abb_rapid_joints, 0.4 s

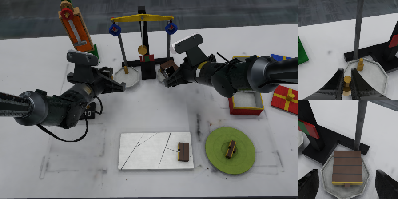R joints 28 112 -55 -10 -15 7, 431 -63 69, 67 40 -62, 50 -87 -2, 71. L joints -22 106 -37 -4 -40 -4, 414 144 94, 84 -28 -46, -30 -95 2, 9. Camera 17 -2 569, 52 5 -85, -2 -100 -7
T_ROB_R: MoveAbsJ [28.2,112.1,-55.3,-10.0,-14.7,7.3], vmax, fine, tool0;
T_ROB_R: g_MoveTo 71.0;
T_ROB_L: MoveAbsJ [-22.1,106.3,-36.7,-4.1,-40.0,-3.6], vmax, fine, tool0;
T_ROB_L: g_MoveTo 8.6;

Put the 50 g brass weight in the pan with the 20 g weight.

T_ROB_R: g_MoveTo 71.7;
T_ROB_L: MoveAbsJ [-24.6,110.1,-43.1,-2.5,-36.9,-3.8], vmax, fine, tool0;
T_ROB_L: g_MoveTo 0.0;
